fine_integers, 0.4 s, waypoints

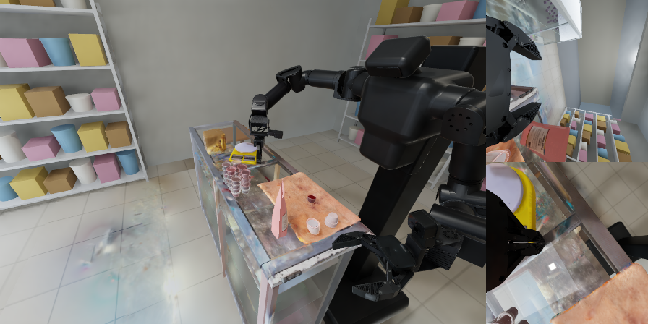R 379 -407 14, -1 1 -100, 50 87 0, 0. L 478 330 144, 92 -27 -27, -28 -96 1, 103. Camera 783 530 618, -26 -82 -51, -95 31 0
37924,-40698,1422,-8135,-30248,-82,0,47803,33040,14438,23483,-3236,17727,10300

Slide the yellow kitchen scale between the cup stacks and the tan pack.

40596,-41421,1423,-9821,-29850,-34,0,47803,33040,14438,23483,-3236,17727,10300
